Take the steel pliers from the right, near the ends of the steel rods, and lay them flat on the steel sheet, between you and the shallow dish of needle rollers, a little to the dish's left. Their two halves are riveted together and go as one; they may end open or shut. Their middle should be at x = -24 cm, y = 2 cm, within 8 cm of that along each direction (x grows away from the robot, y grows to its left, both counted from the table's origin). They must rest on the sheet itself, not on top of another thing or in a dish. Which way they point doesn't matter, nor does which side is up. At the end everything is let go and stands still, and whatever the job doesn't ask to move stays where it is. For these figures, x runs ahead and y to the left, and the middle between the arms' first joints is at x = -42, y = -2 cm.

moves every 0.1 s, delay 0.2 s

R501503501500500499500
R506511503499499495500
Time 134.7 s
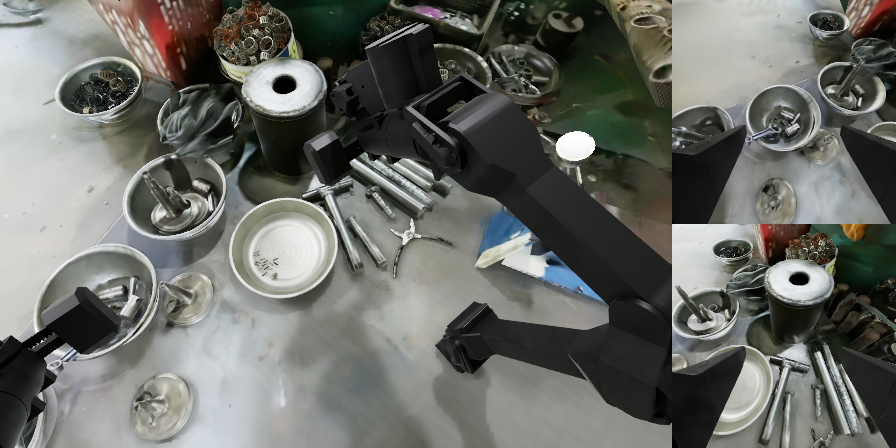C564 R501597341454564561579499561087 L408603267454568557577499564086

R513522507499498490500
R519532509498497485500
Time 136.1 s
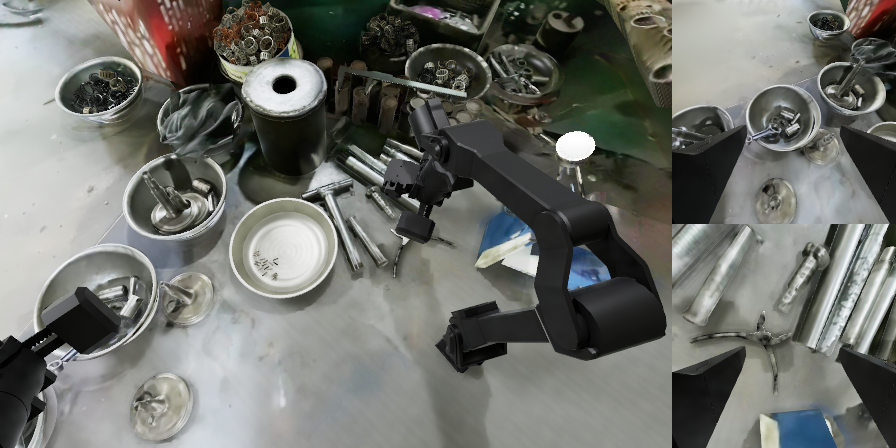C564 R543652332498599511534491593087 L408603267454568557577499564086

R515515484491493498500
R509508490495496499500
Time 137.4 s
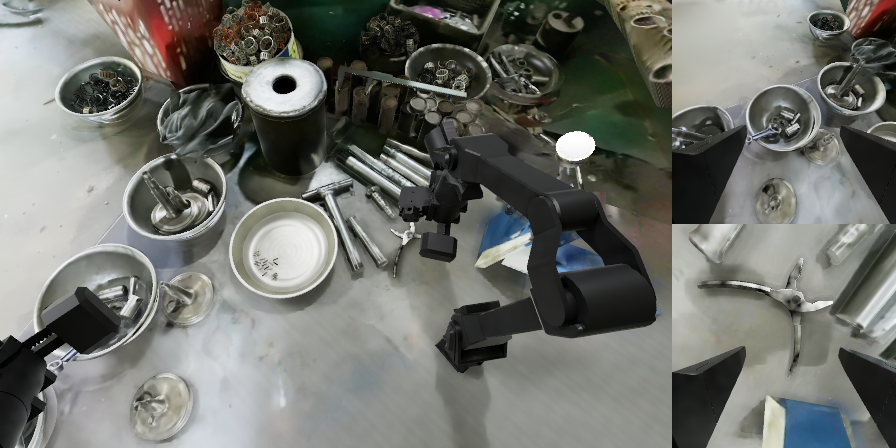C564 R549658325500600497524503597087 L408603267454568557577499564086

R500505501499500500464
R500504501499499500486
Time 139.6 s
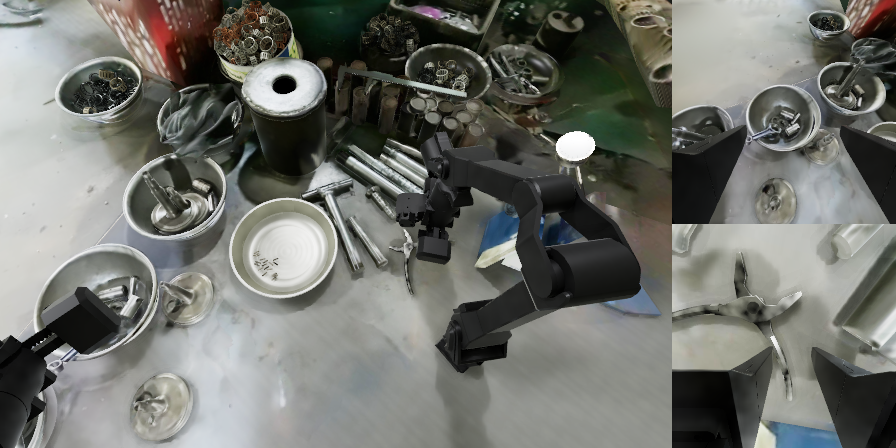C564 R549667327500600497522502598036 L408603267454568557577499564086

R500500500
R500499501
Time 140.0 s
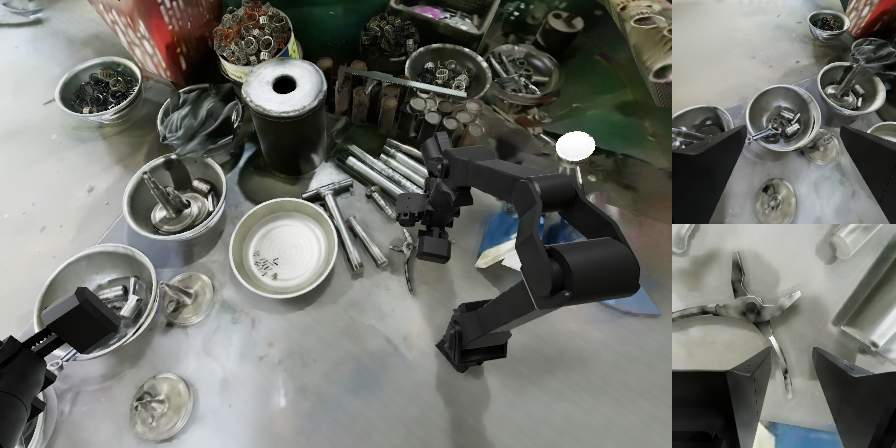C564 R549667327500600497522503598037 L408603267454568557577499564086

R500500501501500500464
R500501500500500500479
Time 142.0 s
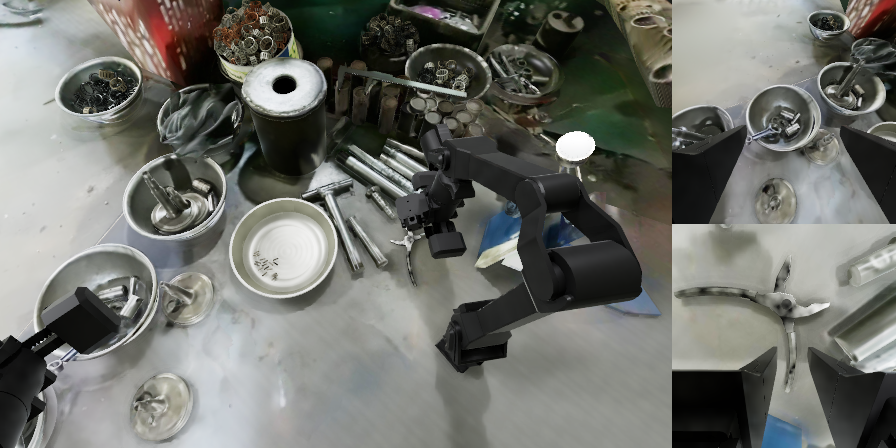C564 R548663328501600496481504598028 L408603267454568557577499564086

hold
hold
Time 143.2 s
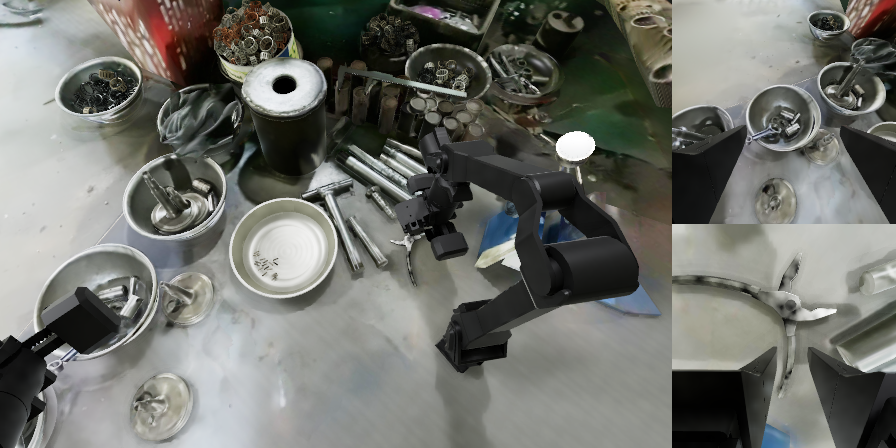C564 R548666328501600497478503597028 L408603267454568557577499564086

R500504501
R500505500
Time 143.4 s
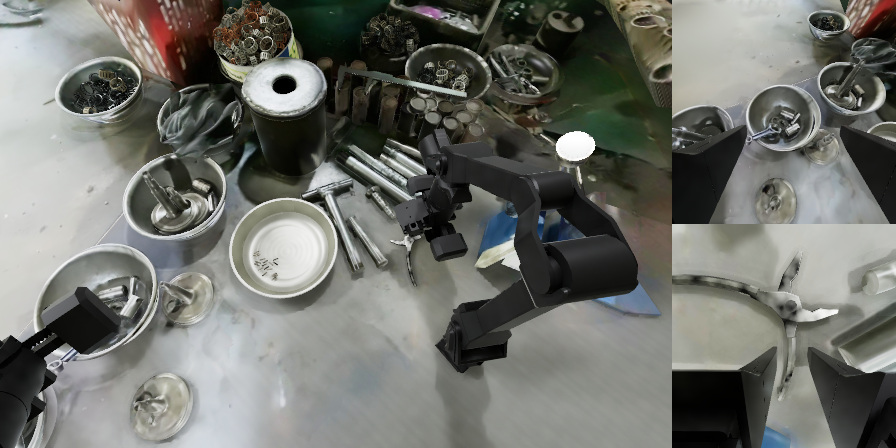C564 R548667328501600497478503597028 L408603267454568557577499564086

R500505500
R499505500
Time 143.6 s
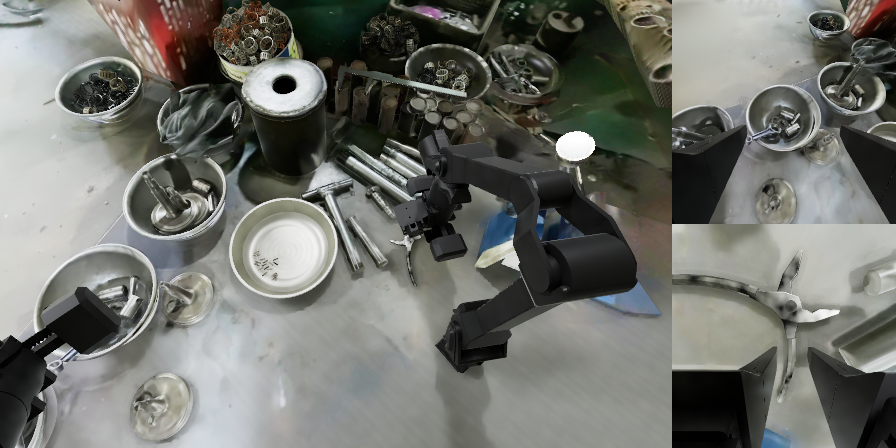C564 R548668328501600497478503597028 L408603267454568557577499564086

R500504500
R500503500
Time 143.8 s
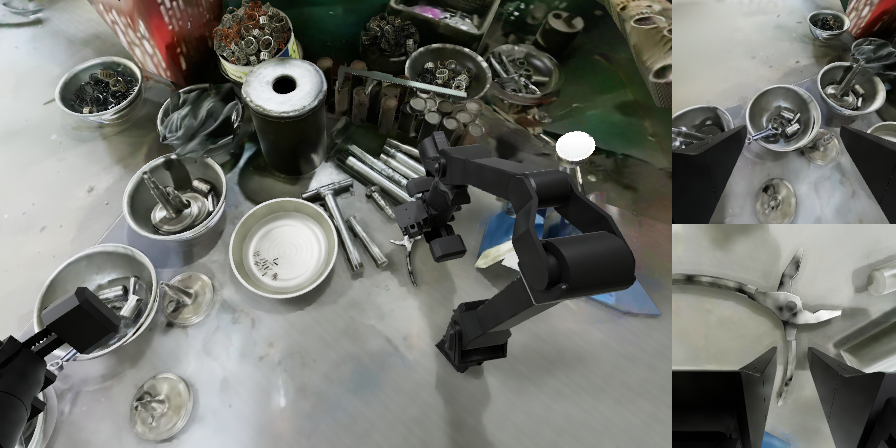C564 R548669328501600497478503597028 L408602267454568557577499564086

R500503499
R500504500
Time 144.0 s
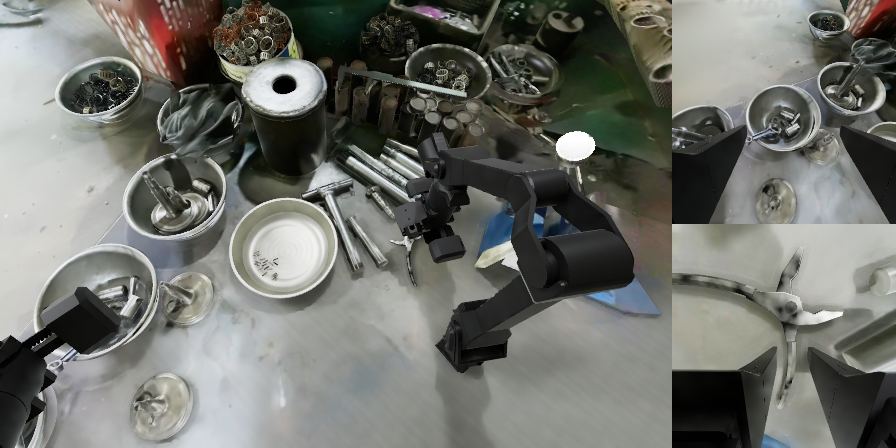C564 R548669328501600497478503597028 L408602267454568557577499564086

R500504500
R500500500
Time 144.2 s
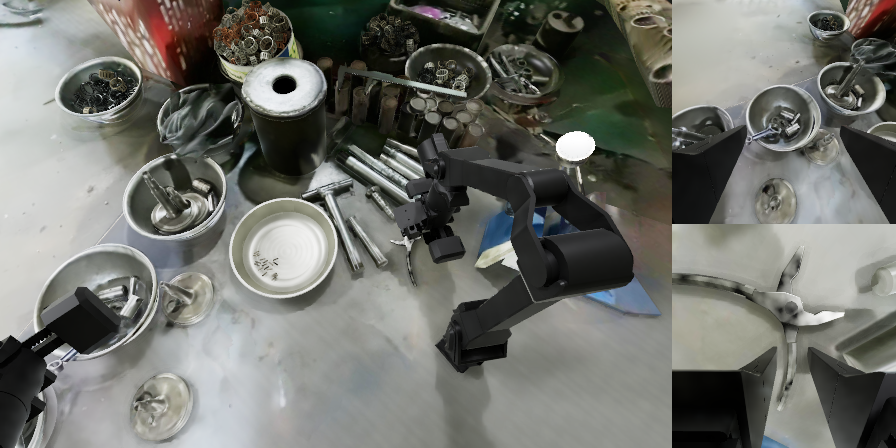C564 R548669328500600497478503597028 L408602267454568557577499564086

R500500500
R500500500
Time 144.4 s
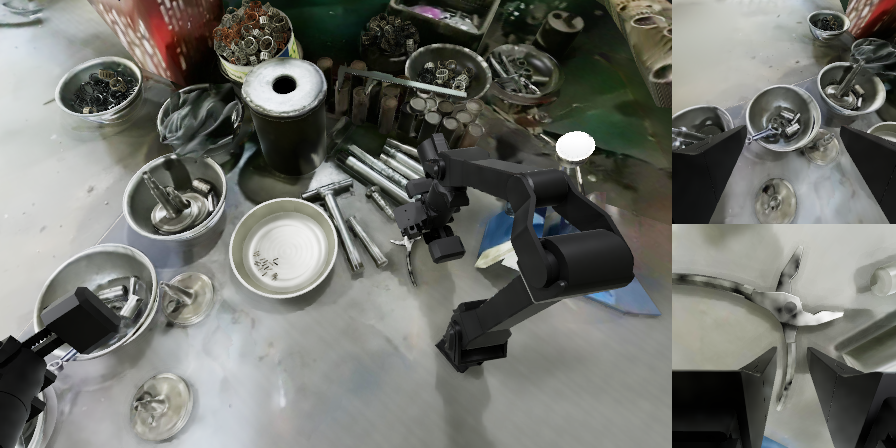C564 R548669328500600497478503597028 L408602267454568557577499564086

hold
R500500500501500500472
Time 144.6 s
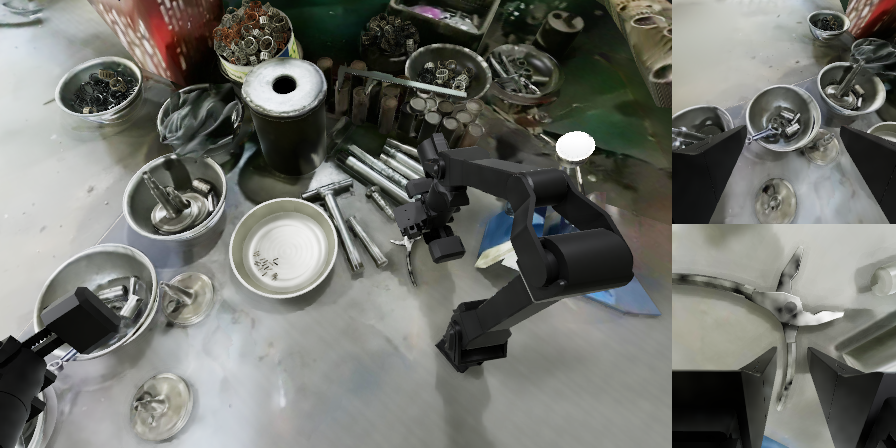C564 R548669328500600497478503597028 L408602267454568557577499564086

R500500500501500500472
R500500500500500500485
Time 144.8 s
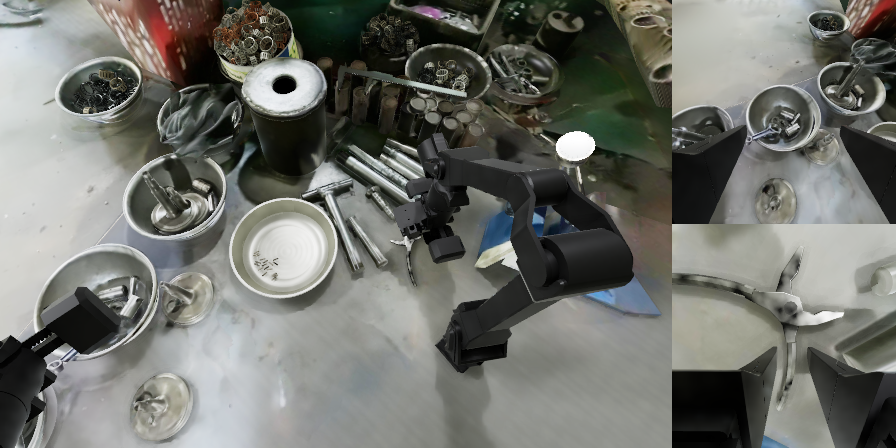C564 R548669328500600497478503598015 L408602267454568557577499564086

R500500500500500500493
R501500501500500500493
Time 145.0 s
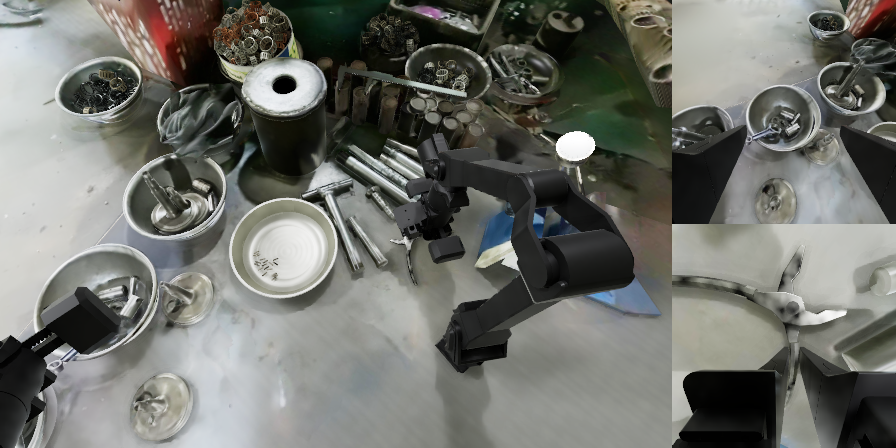C564 R548669328500600497478503598008 L408602267454568557577499564086

R500500500500500500493
hold
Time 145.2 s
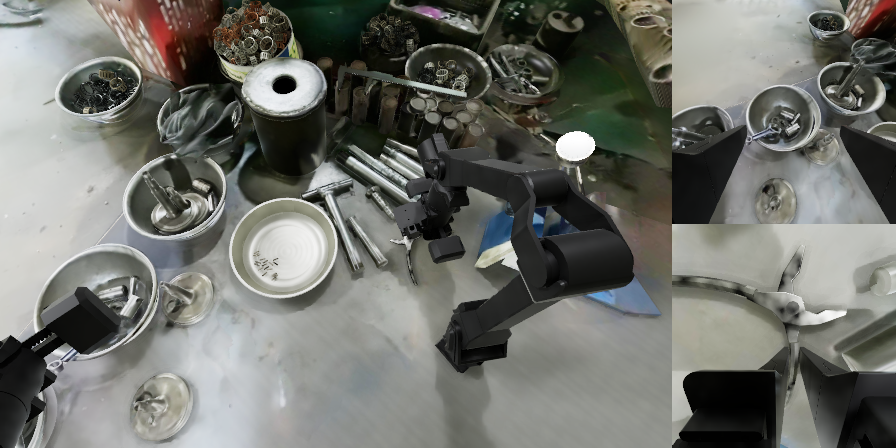C564 R548669328500600498478502598008 L408602267454568557577499564086

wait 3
R500490498
R500480495
R497464492
R494454489
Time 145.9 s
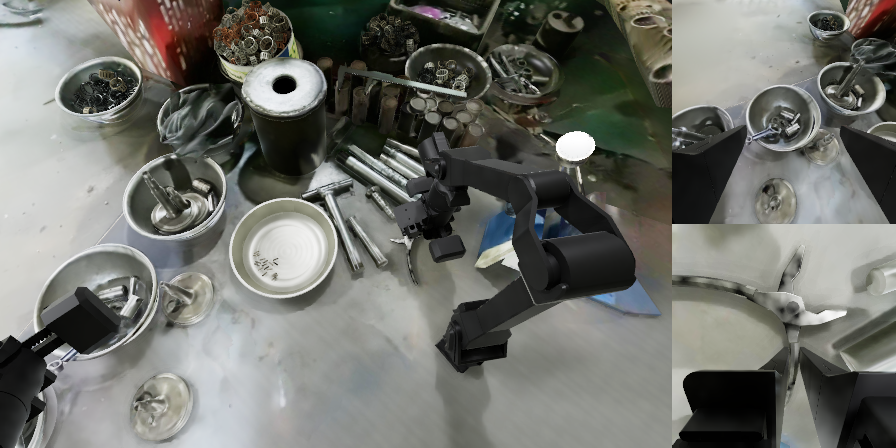C564 R549666327500600497478503598008 L408602267454568557577499564086

R484451482
R477454474
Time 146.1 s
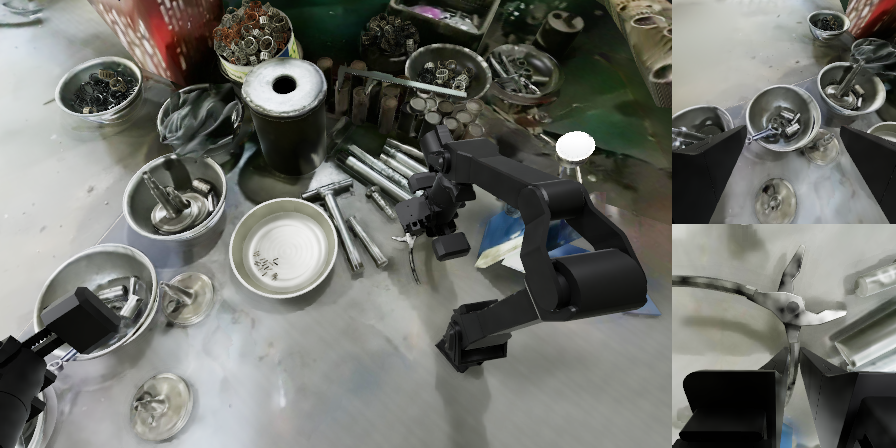C564 R547657326501600498478503598008 L408602267454568557577499564086

R470459469
R466463467
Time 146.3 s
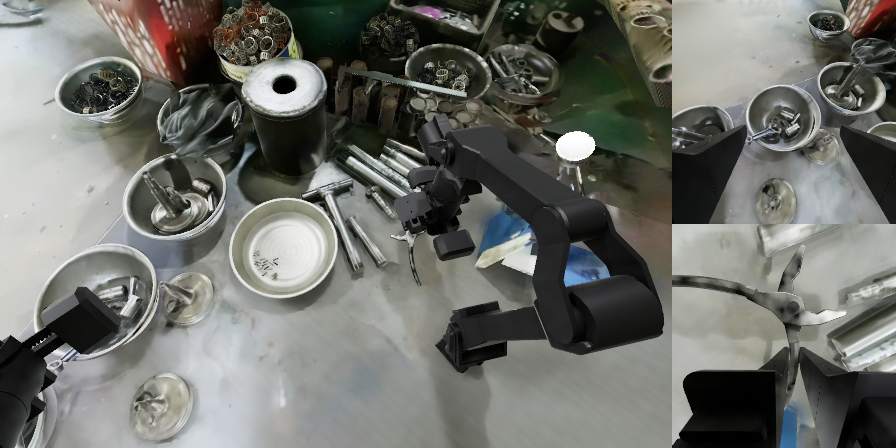C564 R543648321501600497478503597008 L408602267454568557577499564086

R478479479
R493493493
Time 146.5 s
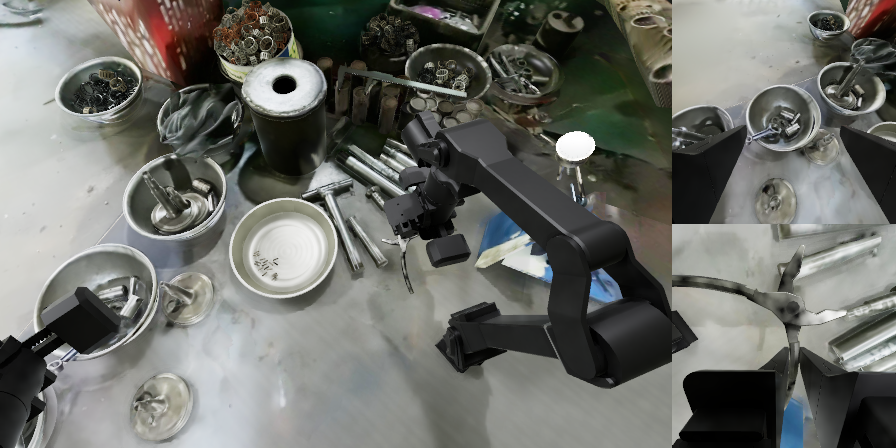C564 R536640314502600497478503597008 L408602267454568557577499564086

hold
hold
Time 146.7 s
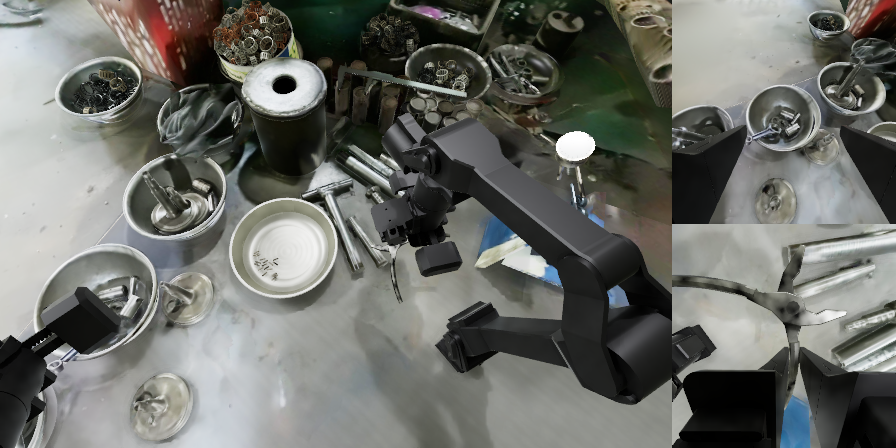C564 R534639313501600497479503598008 L408602267454568557577499564086

hold
hold
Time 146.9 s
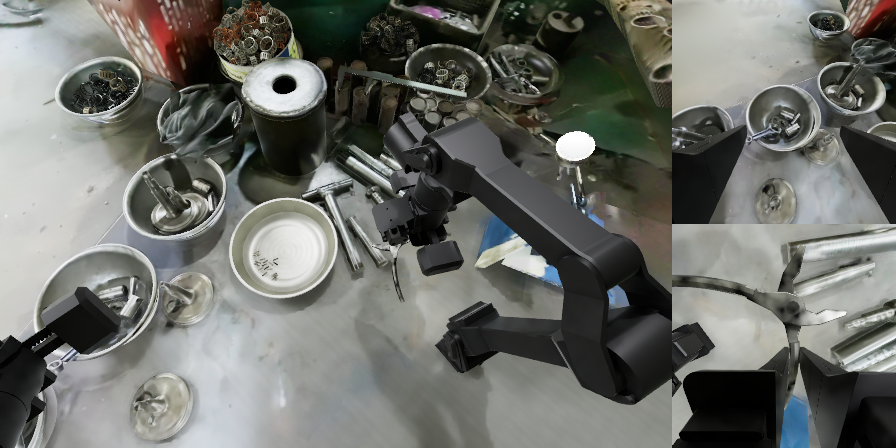C564 R534639313502600498478503598008 L408602267454568557577499564086

R497500500
R491502500
R482504499
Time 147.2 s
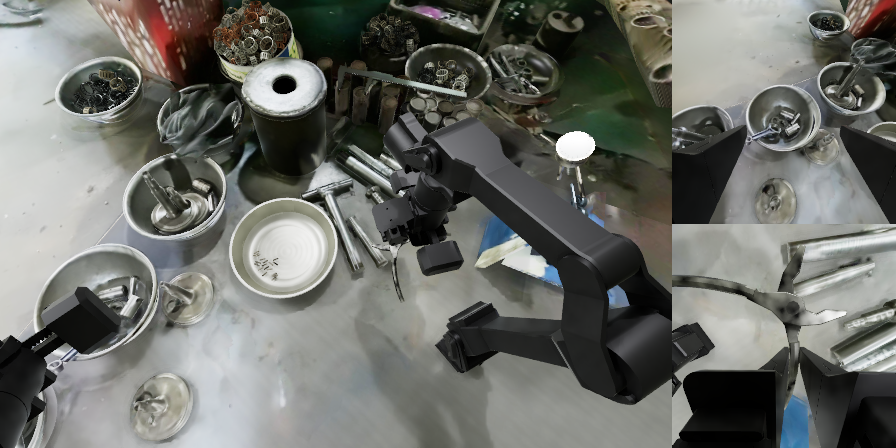C564 R534639313502600498478503598008 L408602267454568557577499564086

R473506497
R465508493
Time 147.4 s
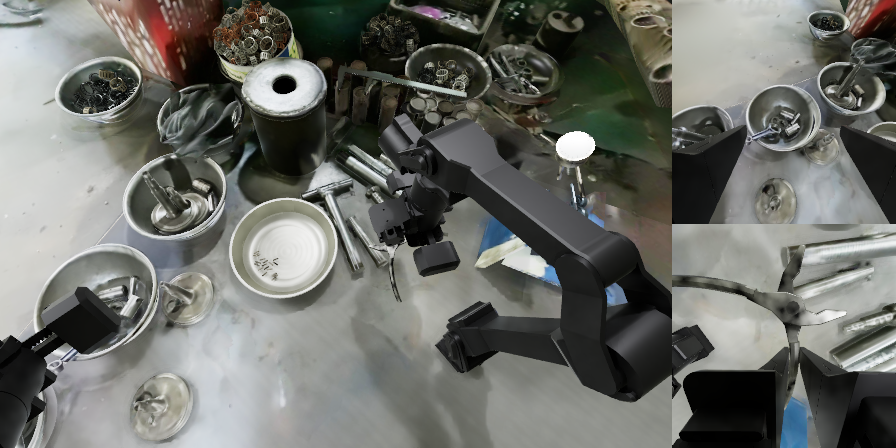C564 R531639313502600498478502597008 L408602267454568557577499564086

R459510488
R455513482
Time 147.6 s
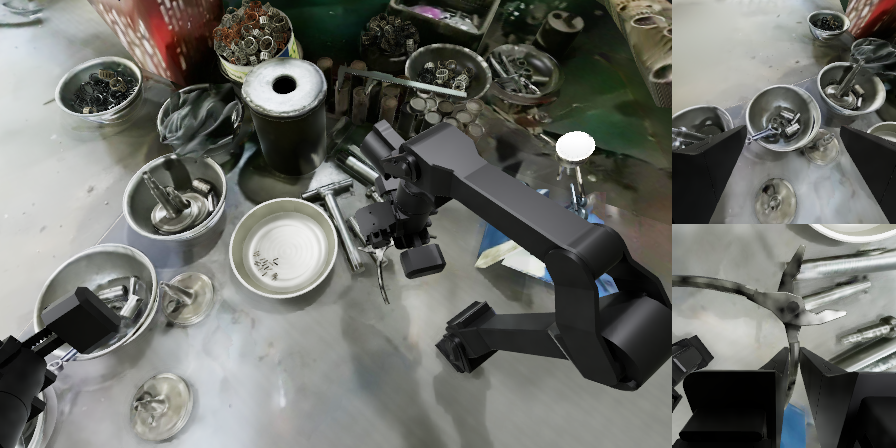C564 R524641311502600498478502597007 L408602267454568557577499564086

R451514476
R451515469
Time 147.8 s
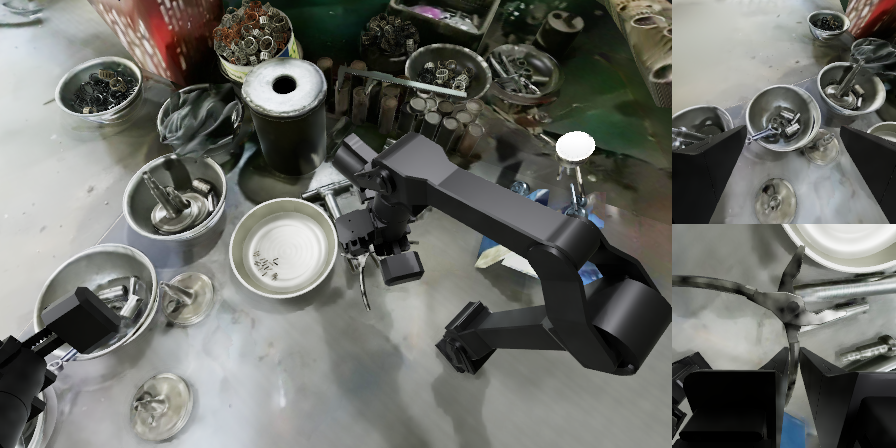C564 R516644308502600498478502598008 L408602267454568557577499564086

R452516462
R456517456
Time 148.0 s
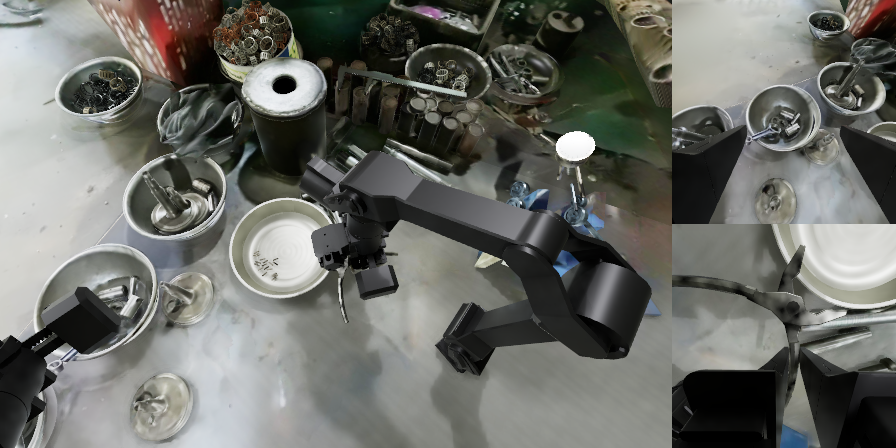C564 R503648301503600499478501598008 L408602267454568557577499564086

R461517452
R467517451
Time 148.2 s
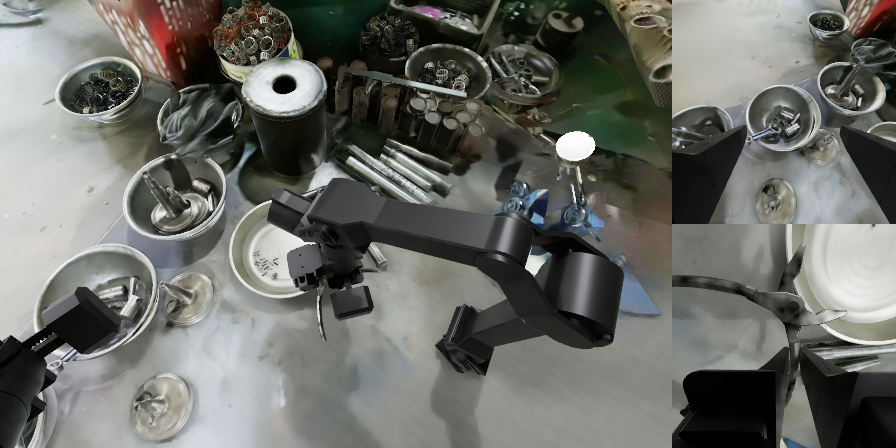C564 R495651292503600500478501597007 L408602267454568557577499564086

R474516451
R481514455
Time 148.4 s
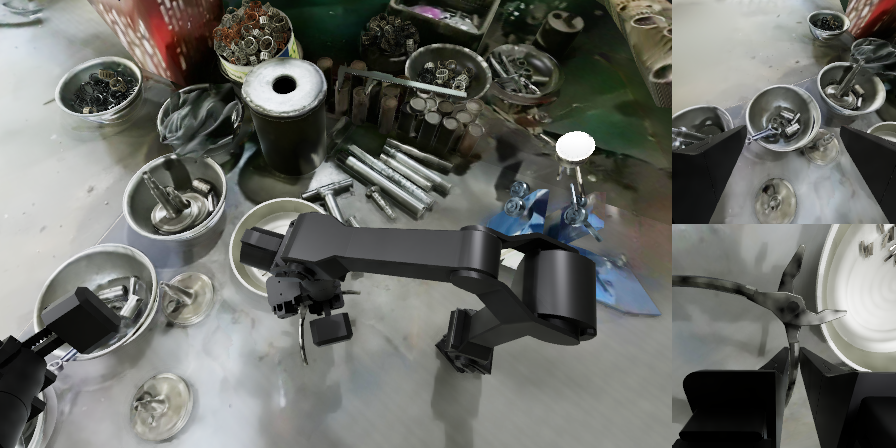C564 R490654285503600500478501598008 L408602267454568557577499564086

R486511463
R491508472
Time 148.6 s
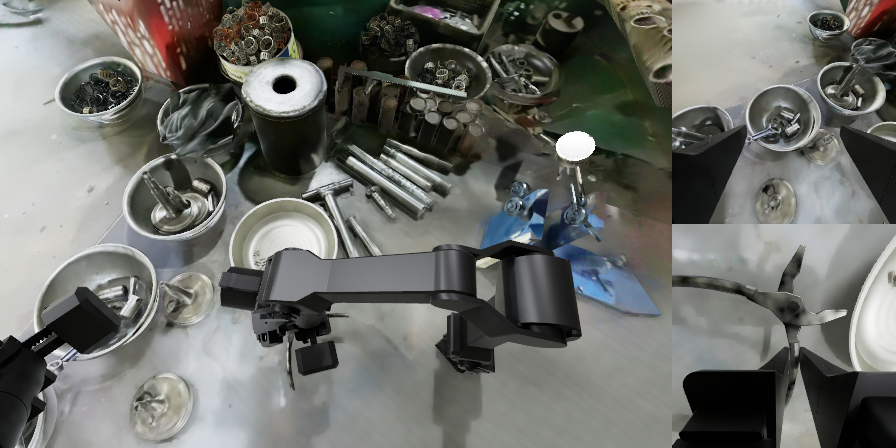C564 R486657275503600501478500598008 L408602267454568557577499564086

R495505483
R498502493
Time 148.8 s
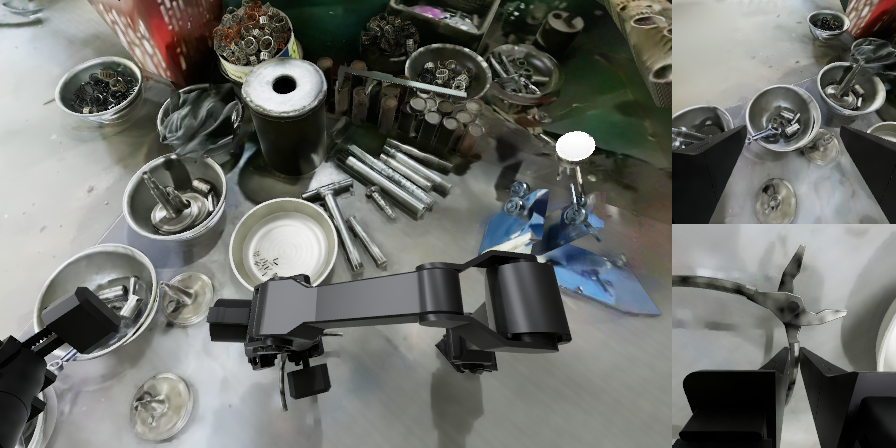C564 R483659269503600501478500598008 L408602267454568557577499564086

hold
hold
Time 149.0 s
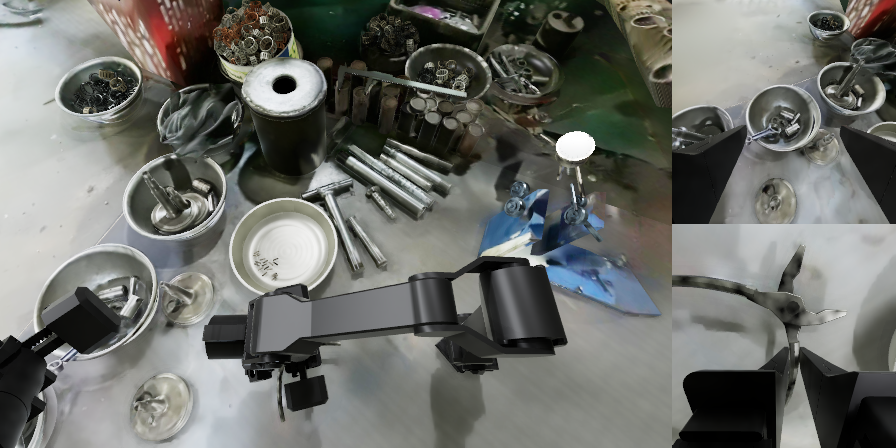C564 R483659268503600501478500598007 L408602267454568557577499564086

hold
hold
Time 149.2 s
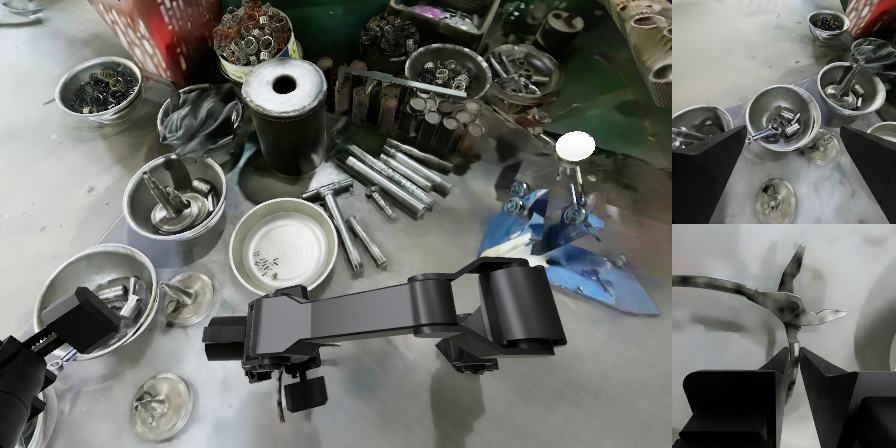C564 R483660268503600501478500598007 L408602267454568557577499564086

R499503500
R499507500
R500509501
R501508500
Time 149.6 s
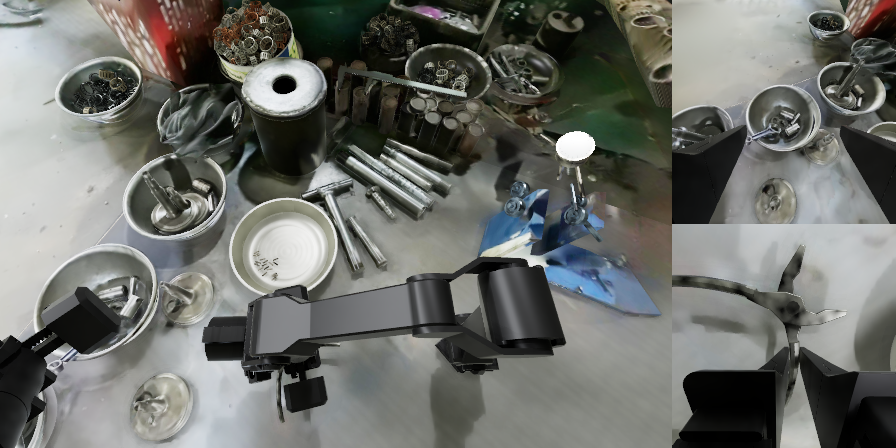C564 R483661268503600501478500598007 L408602267454568557577499564086

R500506500
R500506500
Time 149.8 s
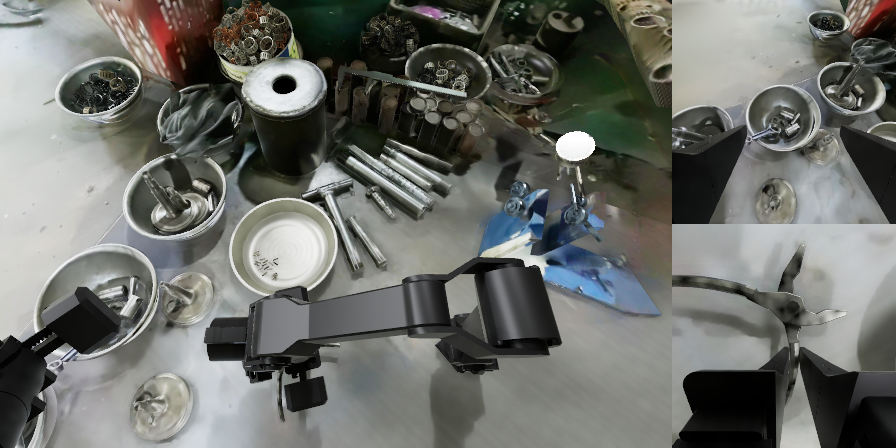C564 R483662268503600501478500598007 L408602267454568557577499564086

R500506500
R500505500
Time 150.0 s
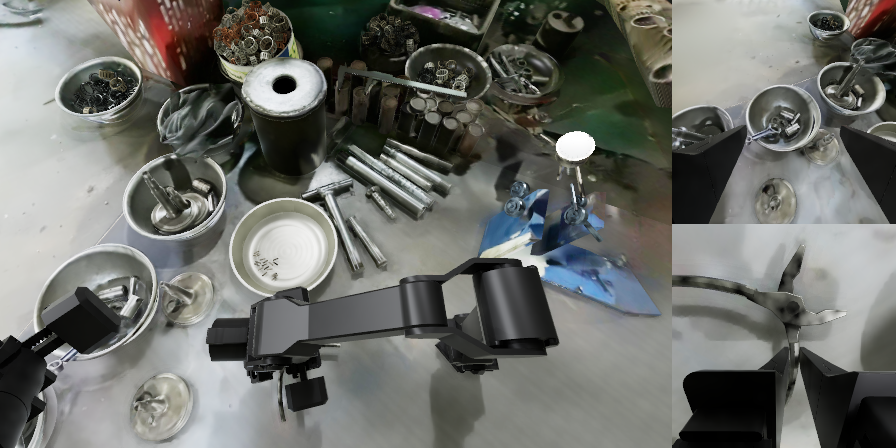C564 R483664268503600501478500598007 L408602267454568557577499564086

R500504500
R501505500
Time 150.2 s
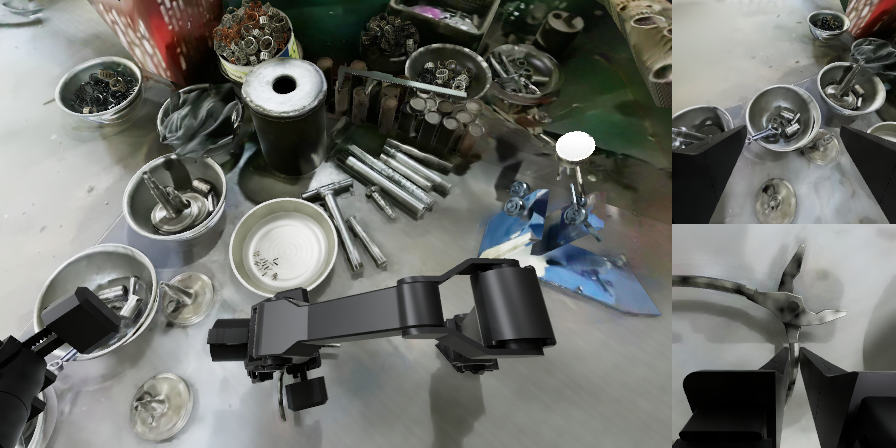C564 R483665268503600501478500598007 L408602267454568557577499564086

R501505500
R501505501
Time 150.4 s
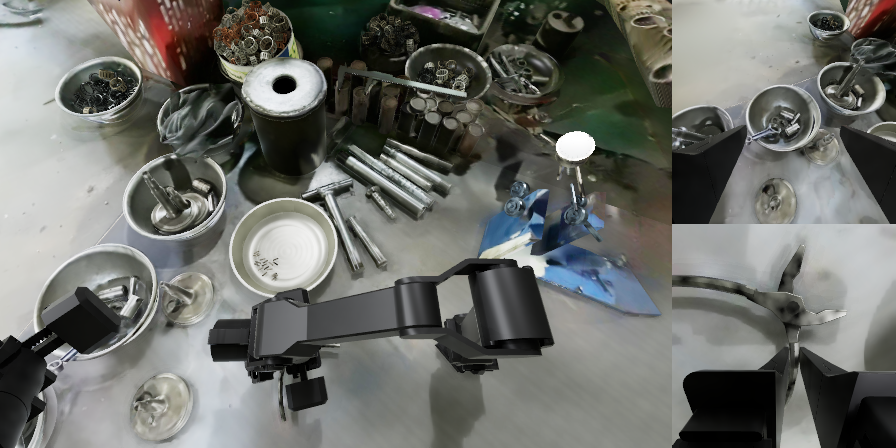C564 R483665268503600501478500598007 L408602267454568557577499564086

R501505500
R501505500
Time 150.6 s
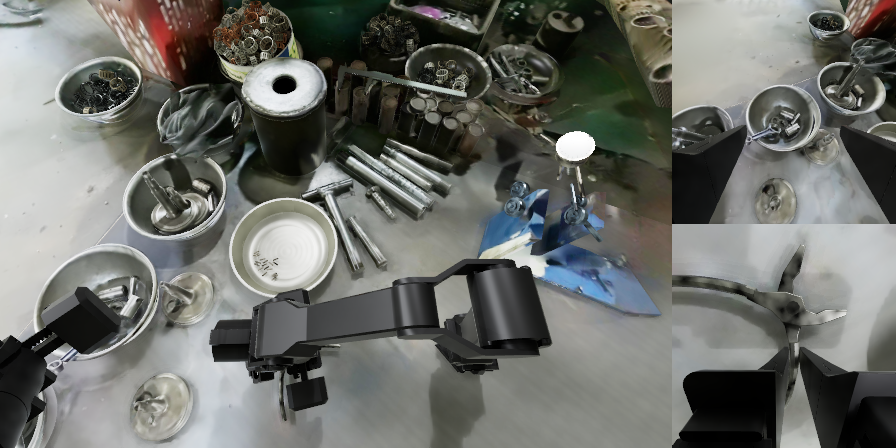C564 R483666268503600501478500598007 L408602267454568557577499564086

R499504500
R500505500
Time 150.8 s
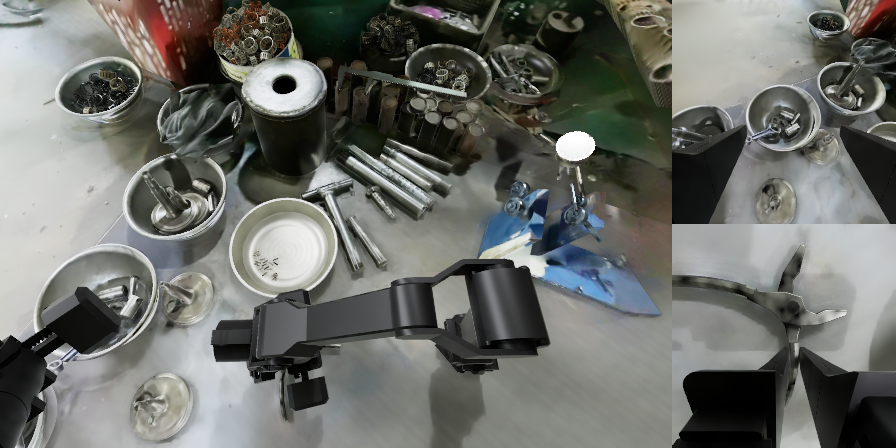C564 R483667268503600501478500598007 L408602267454568557577499564086

R500505501
R501503500
